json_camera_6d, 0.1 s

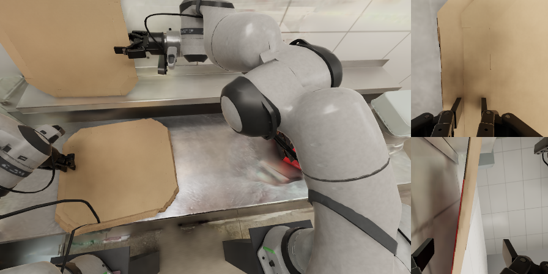R -315 -331 670, -99 5 -11, 11 80 -60, 88. L -556 125 768, -1 47 88, 97 -20 12, 30. Camera 833, 7 -47 -88
{"right": {"position": [-0.315, -0.331, 0.670], "rotation": [-0.063, 0.605, 0.794, 0.106, 0.795, -0.597], "gripper": 0.088}, "left": {"position": [-0.556, 0.125, 0.768], "rotation": [-0.231, -0.860, 0.454, 0.973, -0.200, 0.116], "gripper": 0.030}}

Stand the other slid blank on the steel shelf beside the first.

{"right": {"position": [-0.264, -0.330, 0.674], "rotation": [-0.064, 0.609, 0.791, 0.114, 0.792, -0.600], "gripper": 0.088}, "left": {"position": [-0.558, 0.126, 0.768], "rotation": [-0.232, -0.861, 0.453, 0.973, -0.202, 0.116], "gripper": 0.030}}
